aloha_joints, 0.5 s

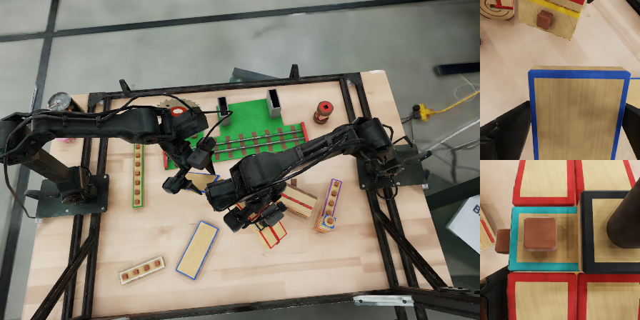R joints 12 124 110 -76 -11 -114, -120 -58 115, -19 -4 -98, -58 81 8, 63. L joints 11 96 67 -38 34 35, -30 74 142, -50 -44 -75, -80 57 20, 63. Camera -261 -15 890, 36 -2 -93, -9 -100 -2
[0.199, 1.673, 1.165, -0.656, 0.601, 0.608, 0.79, 0.213, 2.158, 1.923, -1.329, -0.191, -1.983, 0.79]

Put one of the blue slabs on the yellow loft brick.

[0.338, 1.966, 1.500, -0.733, 0.962, 0.968, 0.29, 0.198, 2.083, 1.945, -1.305, -0.029, -2.035, 0.28]
